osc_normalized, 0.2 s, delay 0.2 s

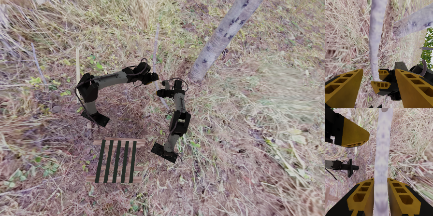R 396 -40 197, -6 81 -59, 67 -40 -62, 21. L 443 30 259, 52 -52 -68, 33 -61 72, 66. Camera -3 -129 1100, 31 0 -95, 44 -89 14

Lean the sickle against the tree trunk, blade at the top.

[0.080, -0.092, 0.012, -0.013, -0.060, -0.061, 1.00, -0.055, 0.112, -0.005, 0.044, 0.013, 0.005, -0.41]
